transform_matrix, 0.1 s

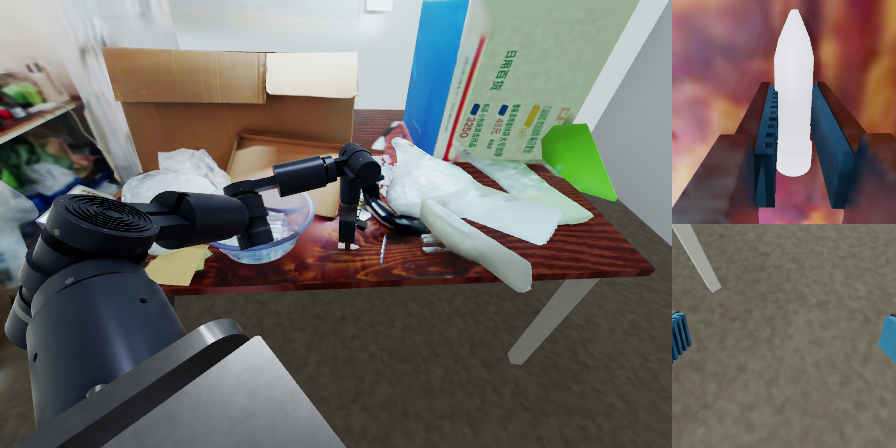R 639 -403 -68, 75 1 -67, -1 -100 -2, 92. L 602 508 15, 1 0 -100, -76 -65 0, 14. Base. Head 47 40. Camera 127 57 640, 53 56 -64, 73 -68 1
right matrix: 0.666 -0.008 0.746 0.639 -0.020 -1.000 0.007 -0.403 0.746 -0.020 -0.666 -0.068; gripper: 0.092
left matrix: 0.649 -0.761 0.006 0.602 -0.761 -0.649 0.000 0.508 0.004 -0.004 -1.000 0.015; gripper: 0.014
base: 0.000 0.000 0.000
head: 0.821 0.698

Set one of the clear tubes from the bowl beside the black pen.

left matrix: 0.649 -0.761 0.007 0.602 -0.761 -0.649 -0.001 0.507 0.005 -0.004 -1.000 0.015; gripper: 0.027
head: 0.818 0.698
